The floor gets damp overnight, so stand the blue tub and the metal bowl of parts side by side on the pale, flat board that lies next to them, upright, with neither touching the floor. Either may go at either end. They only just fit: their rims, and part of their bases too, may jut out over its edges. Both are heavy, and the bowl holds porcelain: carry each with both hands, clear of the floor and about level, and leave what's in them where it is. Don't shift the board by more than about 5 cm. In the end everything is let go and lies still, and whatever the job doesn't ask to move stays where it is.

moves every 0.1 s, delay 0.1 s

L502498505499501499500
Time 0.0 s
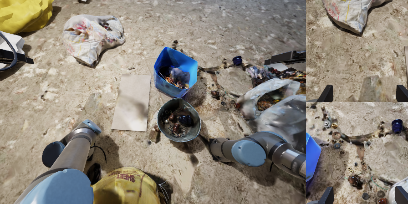C570 R630591329501589547600498501088 L360587328499588548600500502088

L509493517497503497500
L521488536494506495500
L535487554491508494500
L550491569489509494500
L564498576488510495500
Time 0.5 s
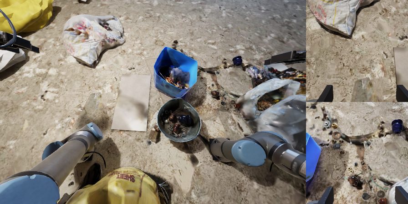C570 R630591329501589547600498501088 L369584343508591540600493495088

L577507575488510497500
L582514566489510499500
L574517550491507500500
L551513531494505500500
L523506513497502500500
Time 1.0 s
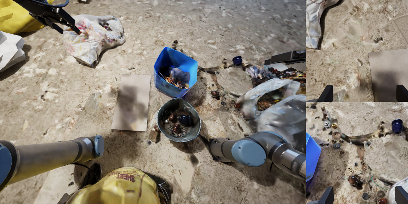C570 R630591329501589547600498501088 L402588372516596522598488482088

L505501503
hold
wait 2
L509502505499501500500
L533510516497503501500
L570522528494505502500
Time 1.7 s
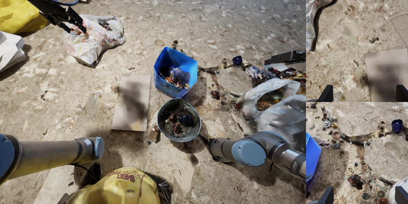C570 R630591329501589547600498501088 L408589375516597520597488481088

L608537533491508503500
L638551527490510505500
L596537514494507504500
L604544503494507505500
L620553491494507506500
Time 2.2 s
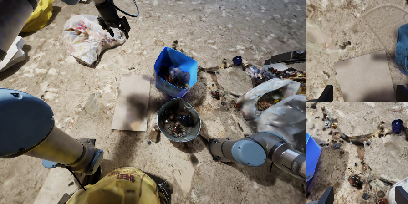C570 R630591329501589547600498501088 L453605386512599507595490471088

L605547490495507505500
L590544480497506505500
L580541476498505505500
L582542473498505505500
L535520487499502503500
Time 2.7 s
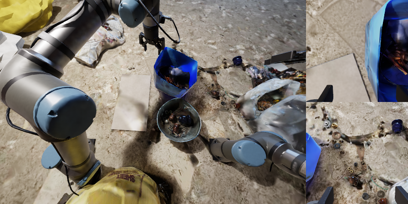C570 R630591329501589547600498501088 L500627378504600500592496462088

L508505497
hold
hold
hold
R494504505499500501500
R478515519495501503500
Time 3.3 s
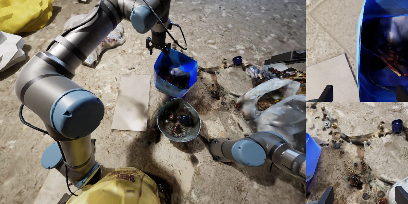C570 R630591329501589546600498501088 L505630376502600499592498461088

R454532536489503505500
R432550548483505506500
R416565550480507506500
R408577546478508505500
R408583536478509503500
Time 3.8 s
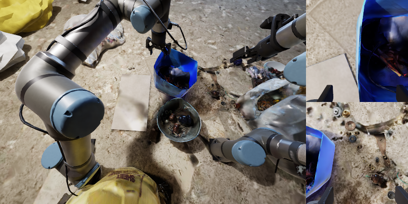C570 R603611346497597526600505493088 L505630376502600499592498461088

R416580524480508501500
R433568512484507499500
R457545505490504499500
R481520502496502499500
R495504501
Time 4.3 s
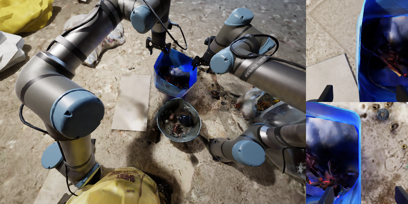C570 R573641354497600501598503482088 L505630376502600499592498461088

hold
hold
hold
R499505501 L500506500
R499511501 L500512500
R499517501 L500517500
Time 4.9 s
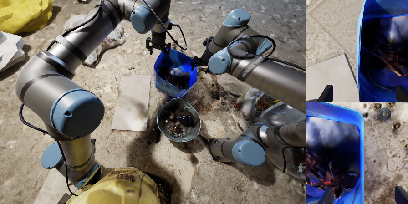C570 R572642355497600501598503481088 L505631376502600499592498461088

R499517501 L500516500
R499516501500500500482 L500514500500500500482
R500514500500500500482 L500513500500500500482
R500513500500500500483 L500512500500500500483
R500510500 L500510499
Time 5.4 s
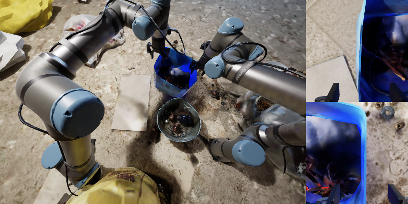C570 R572649355497600501598503481071 L505638376502600499592498461071

R500510500499500500478 L500509499500500500478
R500509499499500500478 L500509499500500500478
R500508499499500500479 L500507500500500500478
R501507500500500499477 L500506500500500500475
R500507500500500499483 L500505500500500500483
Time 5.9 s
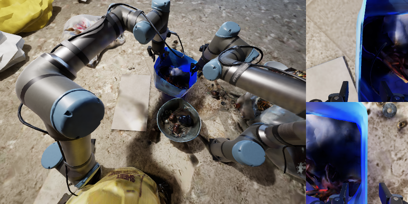C570 R572652355497600501598503482048 L505641376502600499592498461048

R500505500500500500472 L500504500500500500472
R500502500500500500488 L500502500500500500486
R500501500500500500485 L500501500500500500484
L500500500500500500494
R500500499500500500492 L500500499500500500492
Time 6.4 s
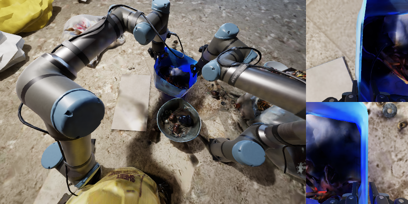C570 R572653355498600501598502482018 L505642376502600499592498461017

hold
R500500500500500500492 L500500499500500500493
R500500500500500500495 L500499500500500500495
R500499500500500500489 L500499500500500500488
R500499500500500500493 L501499499499500499492
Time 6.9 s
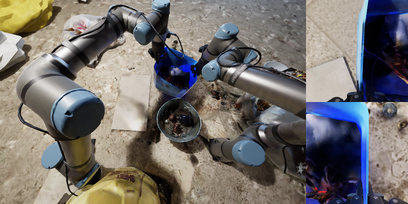C570 R572653355498600501598503482008 L505642376502600499592498461008

R500498500500500500493 L501497499500500499493
R500496500500500500493 L501496500500500499493
R500492500 L501492500
R500488501 L501487500
R500486501 L500485500
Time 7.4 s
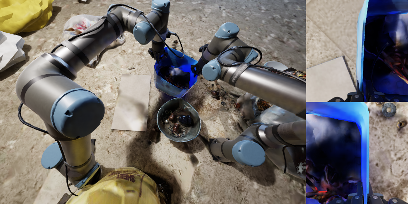C570 R572652355498600501598502482007 L505641376502600499592497461007

R500486501 L500484501
R499490501 L500489501
R499494501 L501493501
R499498501 L500497500
R500498501 L500497500
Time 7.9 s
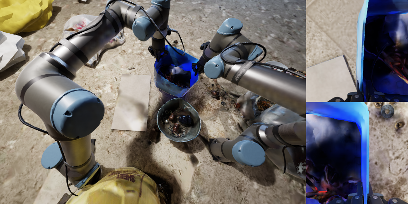C570 R572649355498600501598502482007 L505638376502600499592497461007

R500498501 L500497500
R499498501 L500497501
R499498501 L500497501
R499498501 L501497501
R500498501 L501497500
R496492501 L497491500
R492487501 L493487500
R481478501 L482478500
R473474500 L474473500
R465471500 L467470500
